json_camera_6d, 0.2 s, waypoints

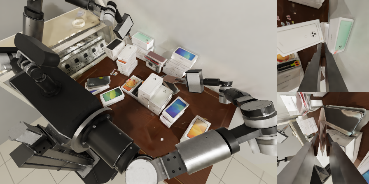R 273 -79 918, -66 -11 74, 29 88 38, 12. L -64 -417 1016, 30 23 93, 55 -84 3, 0. Camera 918, 0 -53 -85
{"right": {"position": [0.273, -0.079, 0.918], "rotation": [0.694, -0.467, 0.548, 0.289, 0.878, 0.381], "gripper": 0.012}, "left": {"position": [-0.064, -0.417, 1.016], "rotation": [-0.781, -0.500, 0.373, 0.549, -0.835, 0.029], "gripper": 0.000}}

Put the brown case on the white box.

{"right": {"position": [0.280, -0.081, 0.897], "rotation": [0.695, -0.466, 0.548, 0.290, 0.879, 0.380], "gripper": 0.000}, "left": {"position": [-0.064, -0.417, 1.016], "rotation": [-0.782, -0.500, 0.372, 0.548, -0.836, 0.030], "gripper": 0.000}}
